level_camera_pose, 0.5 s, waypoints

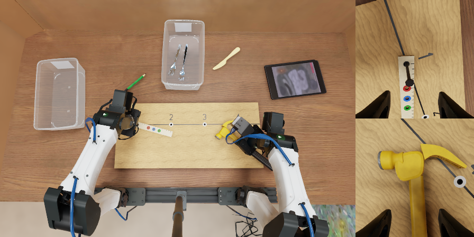R 235 832 90, -29 94 18, 66 7 75, 49. L -195 809 155, 3 98 18, 26 -18 95, 48. Camera 919, -2 98 20, 100 2 0
R559708272471594518566507575049 L451702289503598518526482595048

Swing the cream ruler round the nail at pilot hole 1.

R559708273470594518566507575050 L451723288500600497526503597048
